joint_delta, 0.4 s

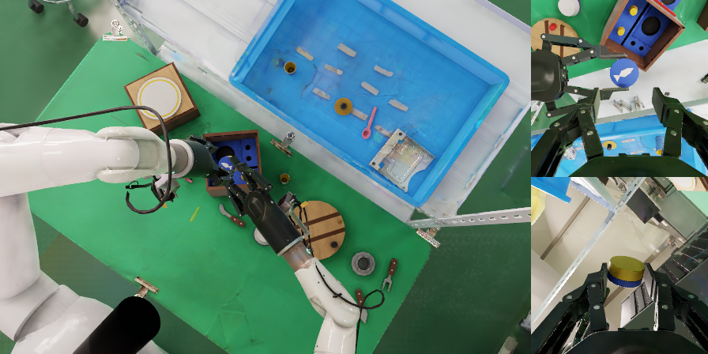R joints 78 -47 -67 68 -18 -53 122, 456 63 321, 28 96 -8, -72 16 -67, 43. L joints -163 77 110 -70 55 83 57, 448 74 381, 29 -12 -95, 30 95 -3, 62. Camera 329 -141 1539, 13 10 -99, 60 -80 0

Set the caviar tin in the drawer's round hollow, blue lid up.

R470505519531519537491486 L500500498500501501500501
